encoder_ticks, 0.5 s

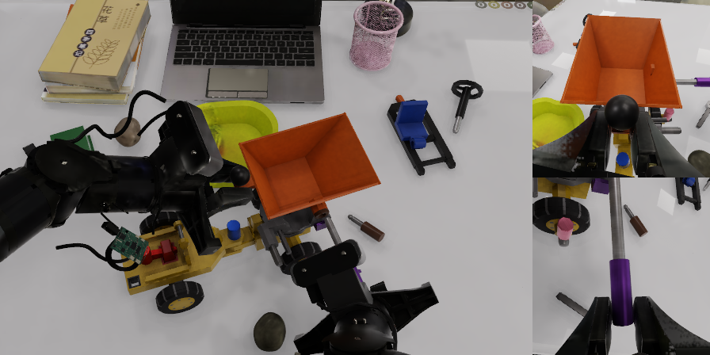R joints 54 81 -40 -51 50 71, 249 -161 98, 60 -21 -77, 22 -88 41, 16. L joints -27 102 -73 -63 39 89, 360 -6 191, 35 -75 -56, -93 -33 -14, 14. Camera 6 -37 726, 56 -1 -83, -1 -100 0
2668,2967,1592,1462,2615,2853,16,1744,3205,1220,1333,2494,3064,14

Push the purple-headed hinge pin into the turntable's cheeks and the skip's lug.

2668,2967,1592,1462,2615,2853,0,1764,3236,1190,1331,2546,3017,0
